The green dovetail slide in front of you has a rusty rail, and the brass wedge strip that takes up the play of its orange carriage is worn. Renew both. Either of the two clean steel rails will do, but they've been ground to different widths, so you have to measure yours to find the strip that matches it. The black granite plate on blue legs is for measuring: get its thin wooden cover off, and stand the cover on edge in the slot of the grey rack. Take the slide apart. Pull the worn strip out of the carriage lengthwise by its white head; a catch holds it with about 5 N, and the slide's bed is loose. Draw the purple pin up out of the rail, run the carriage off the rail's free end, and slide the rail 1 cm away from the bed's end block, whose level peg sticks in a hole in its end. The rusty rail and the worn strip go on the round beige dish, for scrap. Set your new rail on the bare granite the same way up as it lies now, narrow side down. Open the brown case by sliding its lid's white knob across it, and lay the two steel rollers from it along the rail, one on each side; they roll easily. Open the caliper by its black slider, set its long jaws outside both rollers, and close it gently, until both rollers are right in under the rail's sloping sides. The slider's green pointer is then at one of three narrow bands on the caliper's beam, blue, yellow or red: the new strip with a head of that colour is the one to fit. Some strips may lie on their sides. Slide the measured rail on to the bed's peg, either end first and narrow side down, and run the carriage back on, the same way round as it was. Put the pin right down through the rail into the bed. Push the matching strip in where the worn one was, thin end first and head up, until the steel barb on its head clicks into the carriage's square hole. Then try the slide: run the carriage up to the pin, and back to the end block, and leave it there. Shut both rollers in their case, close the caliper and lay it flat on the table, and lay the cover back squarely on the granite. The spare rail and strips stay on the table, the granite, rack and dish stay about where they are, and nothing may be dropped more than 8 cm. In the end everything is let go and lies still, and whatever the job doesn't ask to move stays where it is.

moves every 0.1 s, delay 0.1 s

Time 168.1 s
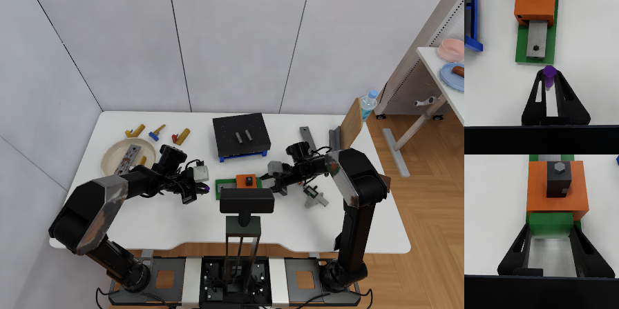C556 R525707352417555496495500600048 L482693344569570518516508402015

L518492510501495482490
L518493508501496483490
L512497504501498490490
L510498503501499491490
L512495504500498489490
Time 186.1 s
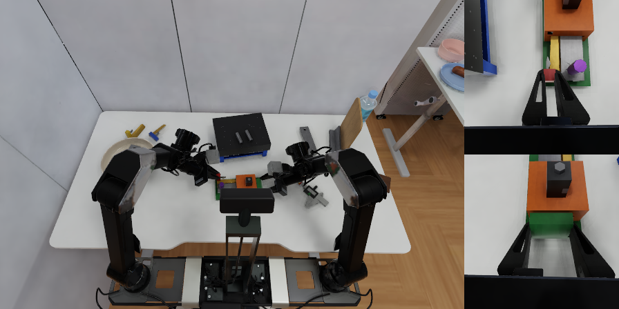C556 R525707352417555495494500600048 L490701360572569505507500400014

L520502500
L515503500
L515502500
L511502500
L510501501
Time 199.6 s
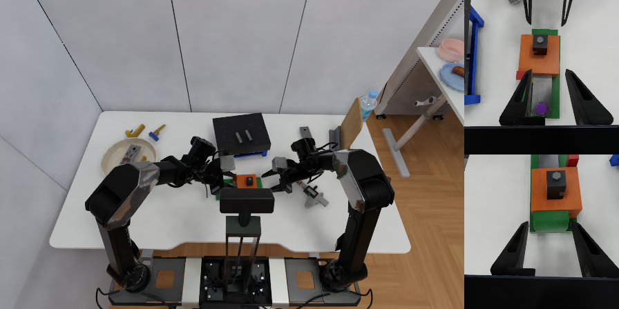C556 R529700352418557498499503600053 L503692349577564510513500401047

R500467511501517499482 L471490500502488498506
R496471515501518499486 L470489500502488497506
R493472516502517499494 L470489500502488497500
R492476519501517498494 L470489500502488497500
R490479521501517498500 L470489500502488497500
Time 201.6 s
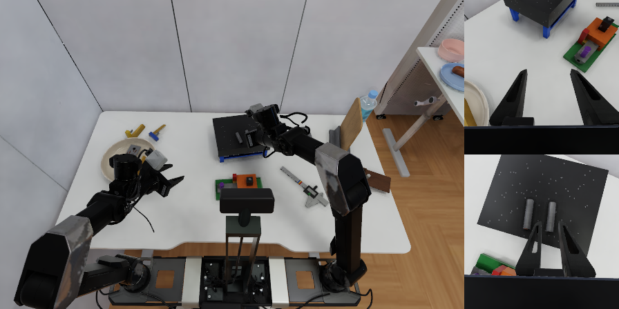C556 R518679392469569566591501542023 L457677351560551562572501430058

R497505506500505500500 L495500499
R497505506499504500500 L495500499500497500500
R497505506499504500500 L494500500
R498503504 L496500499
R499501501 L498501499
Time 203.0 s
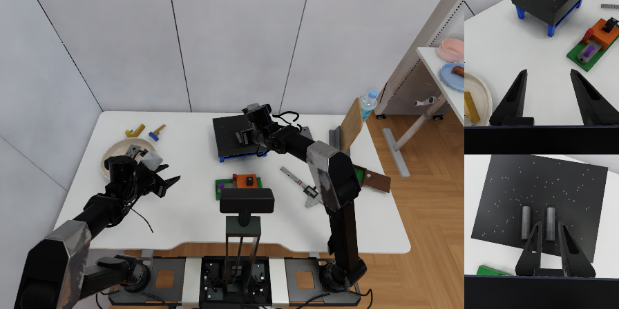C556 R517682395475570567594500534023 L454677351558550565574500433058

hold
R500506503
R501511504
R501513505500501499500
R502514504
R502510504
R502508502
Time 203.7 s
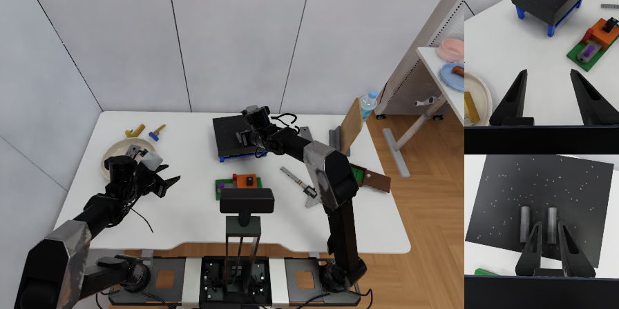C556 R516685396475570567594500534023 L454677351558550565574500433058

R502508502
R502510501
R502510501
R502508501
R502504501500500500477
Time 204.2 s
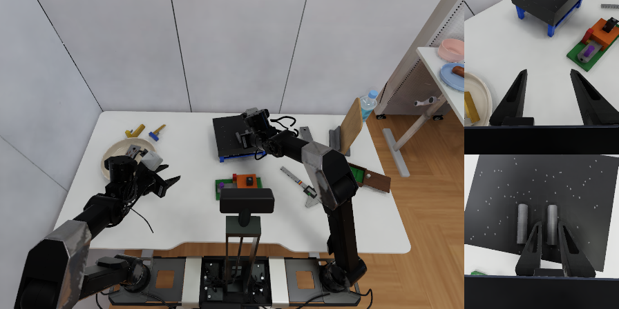C556 R516689396475569568594500534023 L454677351558550565574500433058

R502502502500500500477
R502501501500500499490
R502501501500500499490
R502501501500500500490
R502501501
R502500501
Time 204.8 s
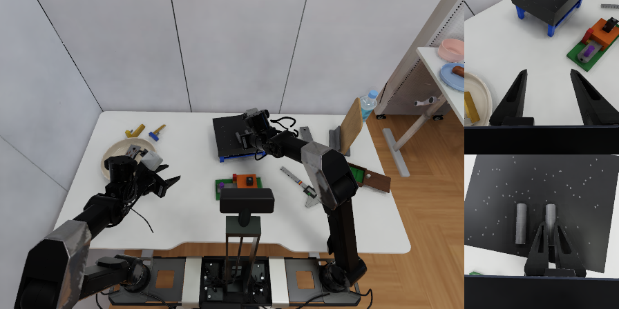C556 R517689396475569568594500534011 L454677351558550565574500433058

hold
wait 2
R500488500
R500475500
R513474497501504500490
R526478494502507501490
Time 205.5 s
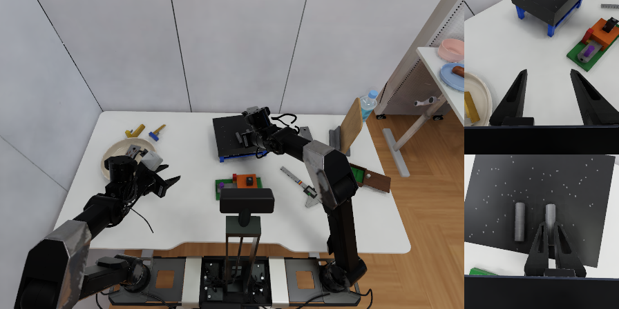C556 R518686396477571567594499534011 L454677351558550565574500433058

R526487493501507501490
R528494493501507501490
R531498491501507501490
R538500489500509500490
R538499489501509501490
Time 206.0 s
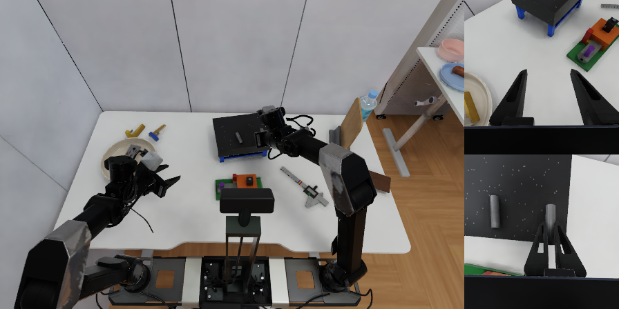C556 R532683392484570569597499523011 L454677351558550565574500433058

R537501490501509501490
R537503489501509501490
R537503490501509500490
R537504489501509500490
R537504490501509501490
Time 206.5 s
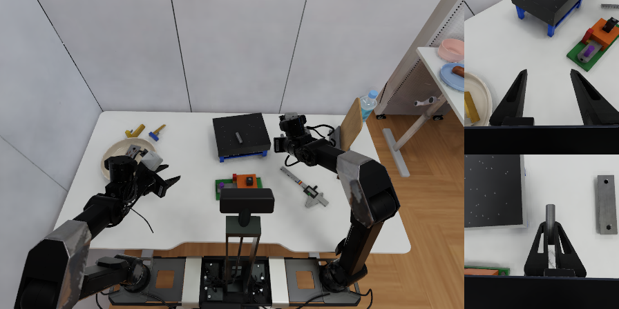C556 R549685387494570571600499509011 L454677351558550565574500433058

R537505489500509501490
R537505490500509501490
R536505490501509501490
R536506490501509501490
R536507489501509500490
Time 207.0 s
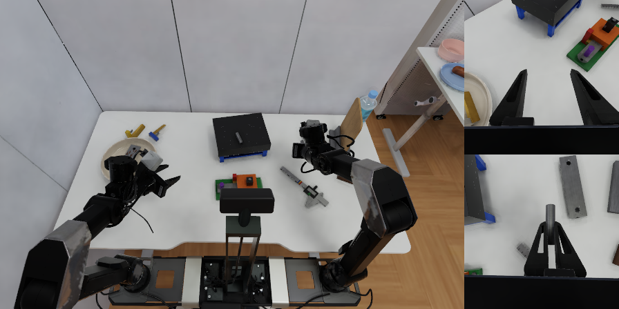C556 R567688383505570571600499494011 L454677351558550565574500433058

R536507490501509500490
R536508490501509500490
R537508490501509500490
R536509490501509500490
R536509490501509501490
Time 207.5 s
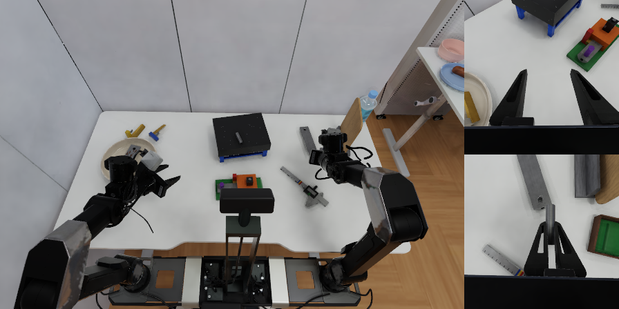C556 R583693378514570570598499481011 L454677351558550565574500433058

R535510489501509501490
R533510490500508500490
R529510492500507500490
R525509494501506500490
R521508494501506500490
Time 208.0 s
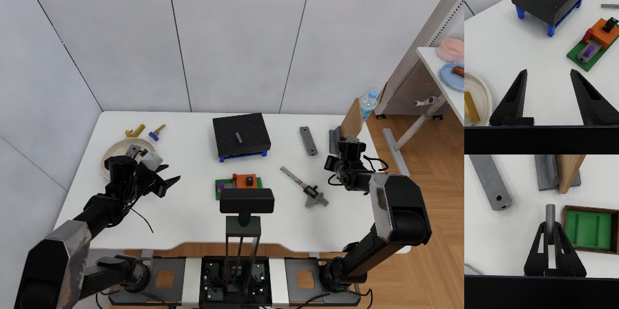C556 R600698373524570567594500467011 L454677351558550565574500433058

R516507495500504500490
R513505497500503500490
R511504498501503500490
R509504499
R508504499500502500490
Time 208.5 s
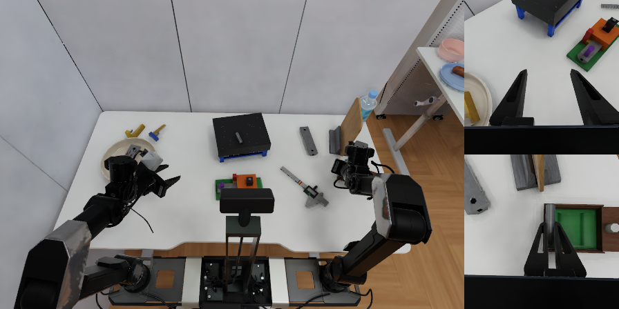C556 R607701371528570566592500461011 L454677351558550565574500433058

R507503499
R507502499500502500490
R507502499
R505501500
R503500500
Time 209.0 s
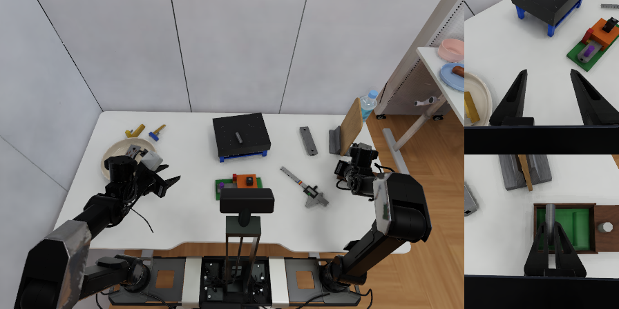C556 R610703370530570565591499458011 L454677351558550565574500433058

hold
hold
hold
hold
hold
hold
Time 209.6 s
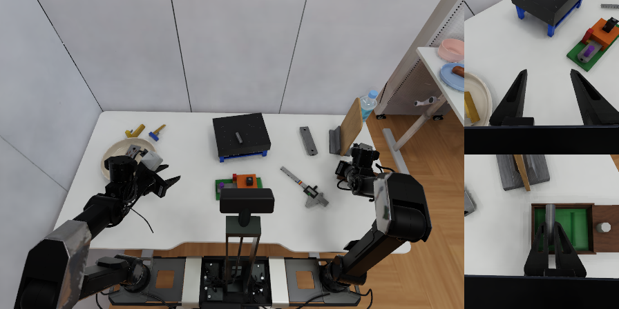C556 R611703370530570565591499458011 L454677351558550565574500433058

R499506500
R498511499501499501490
R498514497
R499511497
R500509498
R500508499
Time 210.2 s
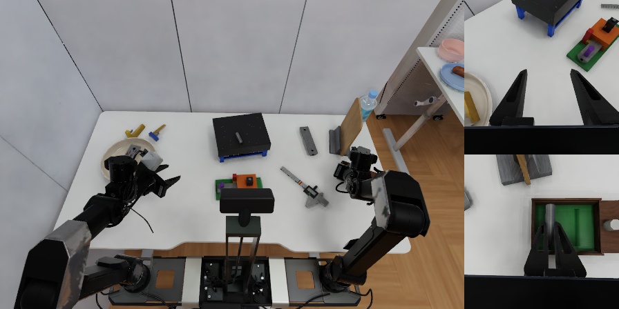C556 R611707370529569566591501459011 L454677351558550565574500433058

R500509499
R500509500
R499506500
R499504499500500500514
R499501499500500500509
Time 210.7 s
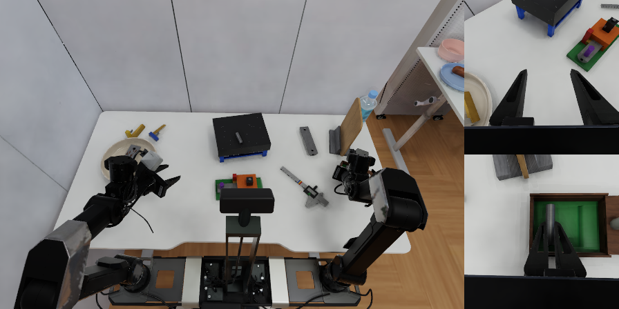C556 R611710370529569566591501459012 L454677351558550565574500433058

R500501499500500500506
hold
hold
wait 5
R500488500
R500475501
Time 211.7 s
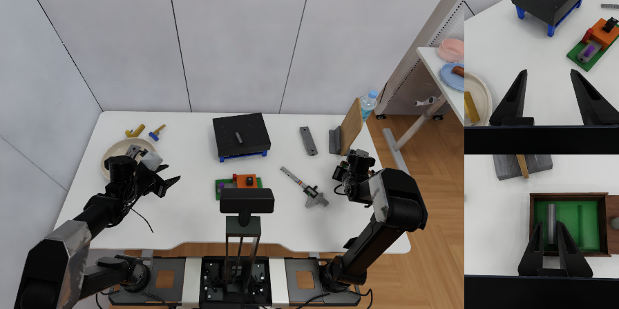C556 R611710369529569566591501459020 L454677351558550565574500433058

R487464505501497500500
R474459510503494500500
R459461512502490500500
R453462513502489500500
R455469512502489500500
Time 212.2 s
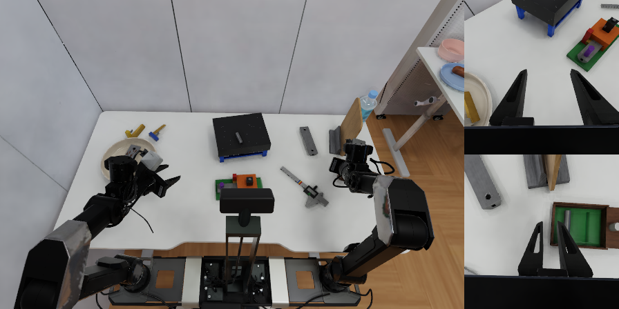C556 R601696372524571567594500467020 L454677351558550565574500433058

R460475510502490500500
R464480508501492500500
R463482509501492500500
R462483510501492500500
R462485509501492500500
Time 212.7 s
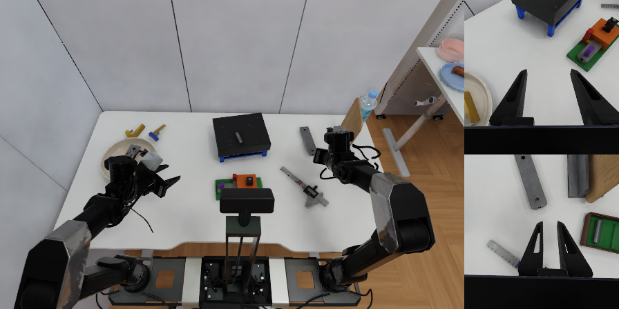C556 R583686376514570570598500481020 L454677351558550565574500433058

R461488509501492501500
R461489509501492501500
R461489509500492500500
R461490509500492500500
R460490509501492500500
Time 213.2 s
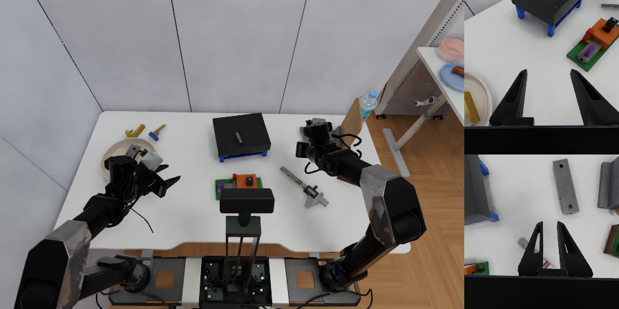C556 R567681379506570572600500492020 L454677351558550565574500433058

R461492508501492500500
R460493508500492501500
R460493508500492501500
R460493509500492500500
R460495508500492500500
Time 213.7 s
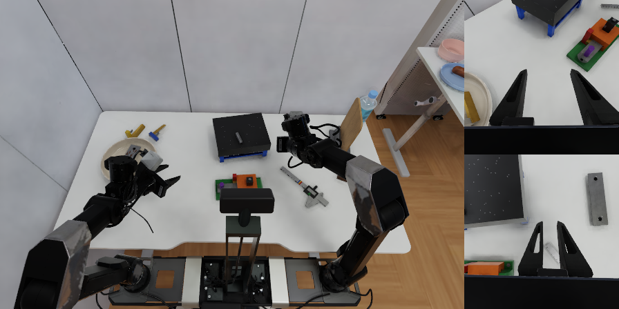C556 R547678384495569572600500506020 L454677351558550565574500433058

R460497508501492500500
R460498508501492500500
R460500508500492500500
R459502508500492500500
R464504507500493500500
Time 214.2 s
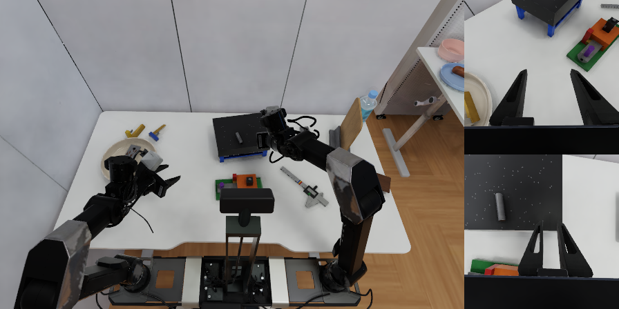C556 R531677387487569571599500517020 L454677351558550565574500433058

R467506506500493500500
R471506505500494500500
R475505504500495500500
R481504502500496500500
R484503502500497501500
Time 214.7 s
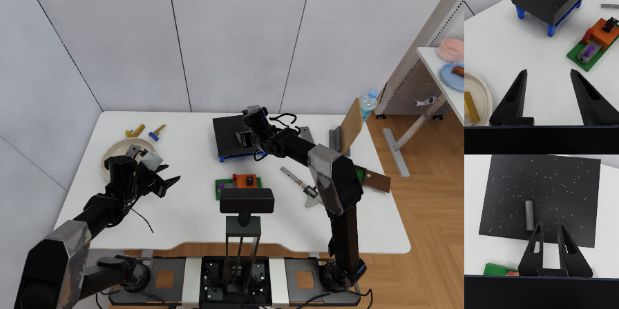C556 R516680390480569569596500527020 L454677351558550565574500433058

R486502502500497501500
R488501501
R490501501500498500500
R490501500
R490501501501498500500
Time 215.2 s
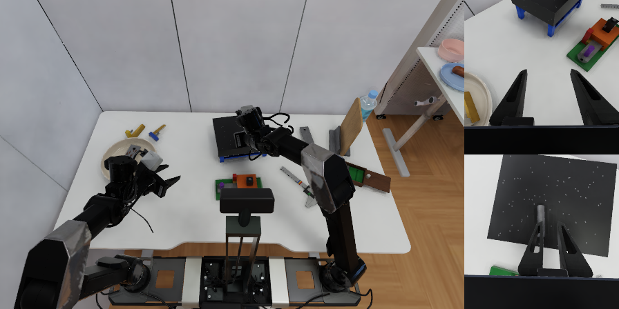C556 R511681392478569569595501530020 L454677351558550565574500433058

R490501500500497500500
R492501500
R495499500
R497499499
R498498499
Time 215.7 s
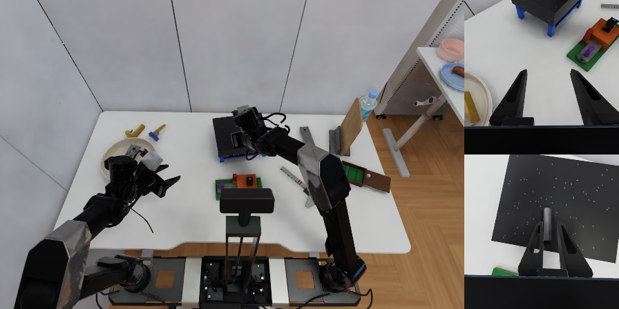C556 R509682392476569568595500532020 L454677351558550565574500433058

R498498499
R498499499
R498499499
hold
hold
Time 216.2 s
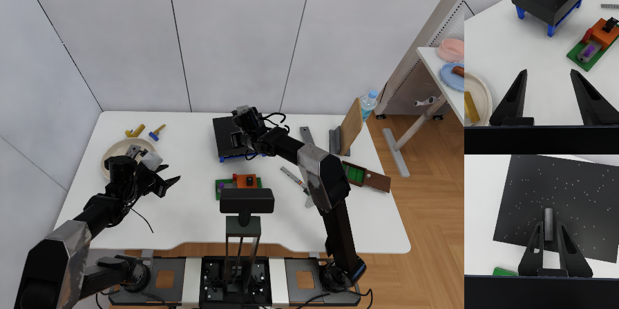C556 R508682392476569568594501533020 L454677351558550565574500433058

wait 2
R500507502
R500512504
R501515504
R501514504
R501508503
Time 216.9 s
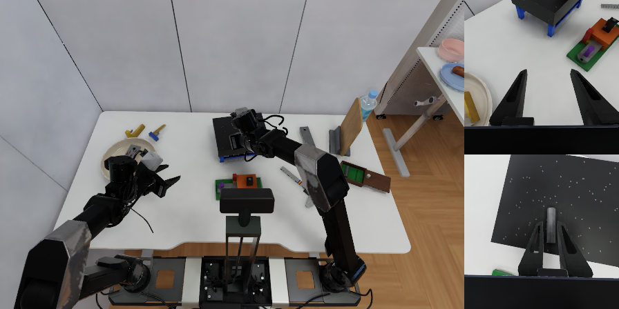C556 R508684392475569568594501534020 L454677351558550565574500433058

R502507503
R502507503
R503509502
R503509502
R503507502
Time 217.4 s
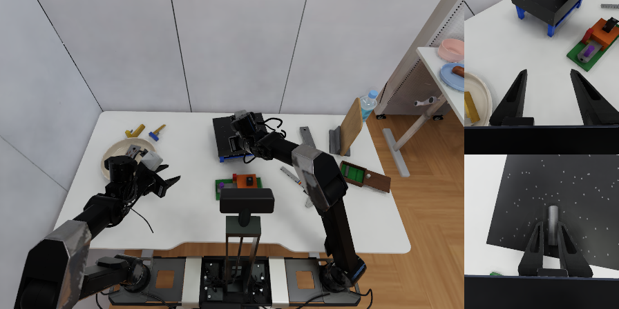C556 R507688393475569568594501534020 L454677351558550565574500433058

R503504502500501499481
R503502502500501499481
R503501502500501500490
R503501502500501500490
R503501502500501500490
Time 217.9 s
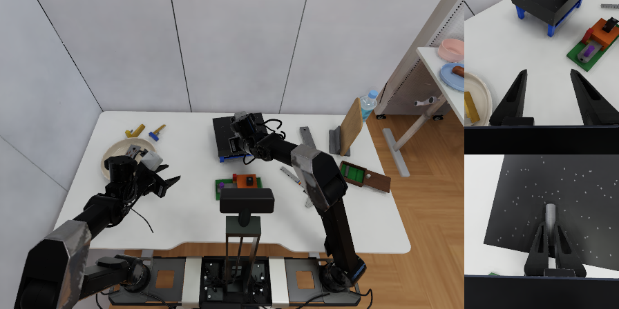C556 R507689393475569568594500534011 L454677351558550565574500433058

R503501502
R502501501
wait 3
R500488500
R500476500
R513474497501503501490
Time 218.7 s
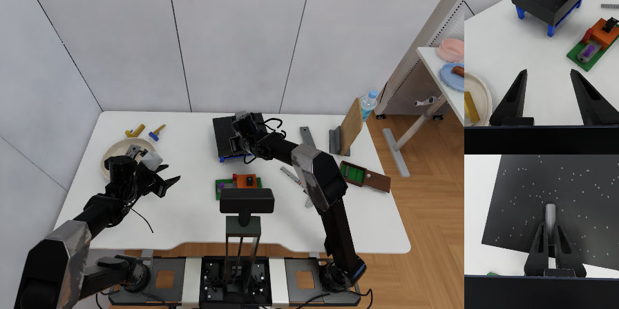C556 R508689393476570567594500533011 L454677351558550565574500433058

R526475496502505502490
R524484495501505501490
R526491494501505501490
R530496491501506501490
R535498490500507500490
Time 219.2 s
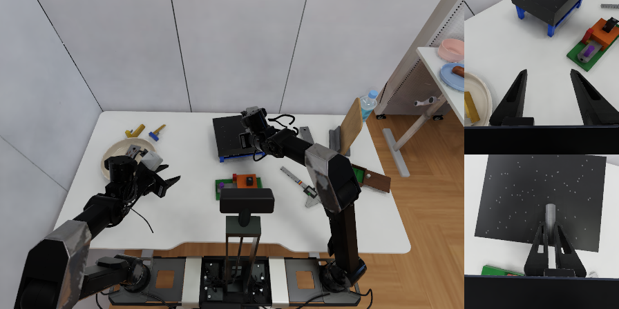C556 R518683391481570569596500527011 L454677351558550565574500433058

R537495492501507501490
R536496491502507501490
R536498490501507501490
R536500490501507501490
R537500491501507501490
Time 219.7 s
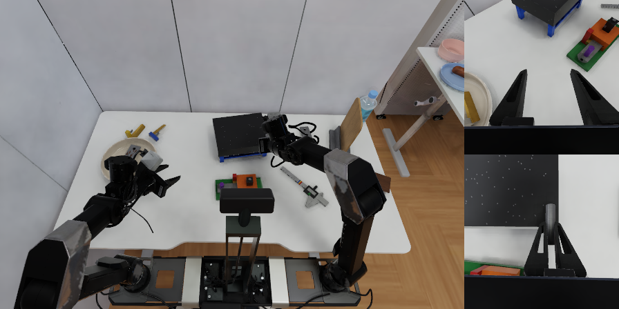C556 R536684387490570570599499515011 L454677351558550565574500433058

R535501491501507501490
R535501491502507501490
R535501491502506501490
R535502491501506501490
R535502491501507501490
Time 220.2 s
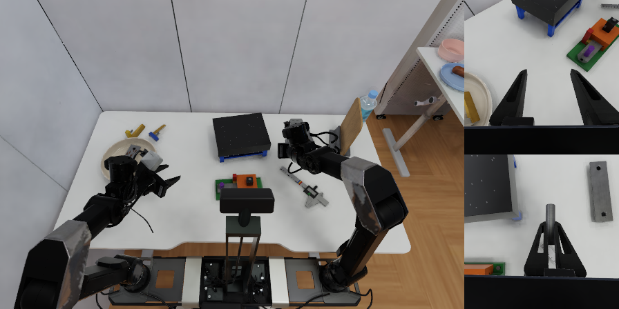C556 R553687382498570571600499503011 L454677351558550565574500433058

R536502491501507500490
R535502491501506500490
R535502491502506501490
R536503491502507501490
R535504491501507500490
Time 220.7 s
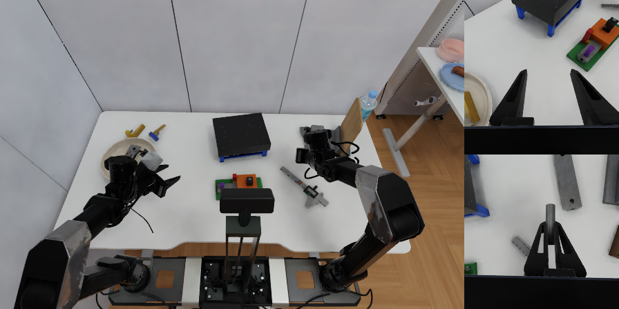C556 R570690378506570571600500492011 L454677351558550565574500433058

R535504492501507500490
R536505492501507501490
R535504491501507500490
R535505491502507500490
R535505492502507500490
